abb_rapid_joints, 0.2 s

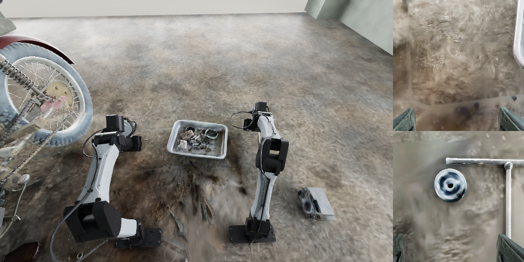R joints -12 135 117 -45 -1 0, 559 -368 78, 46 -8 -89, -19 -98 -1, 72. L joints 6 83 80 -57 4 6, 357 283 228, 52 -1 -86, -1 -100 1, 63. Camera -101 -7 892, 62 -2 -78, -3 -100 -1
T_ROB_R: MoveAbsJ [-12.2,134.9,117.1,-44.6,-1.1,-0.5], vmax, fine, tool0;
T_ROB_R: g_MoveTo 71.8;
T_ROB_L: MoveAbsJ [6.2,83.0,80.4,-56.5,3.8,5.7], vmax, fine, tool0;
T_ROB_L: g_MoveTo 62.9;

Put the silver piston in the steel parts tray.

T_ROB_R: MoveAbsJ [-11.6,136.8,119.4,-43.8,-0.3,-0.1], vmax, fine, tool0;
T_ROB_R: g_MoveTo 72.2;
T_ROB_L: g_MoveTo 62.7;
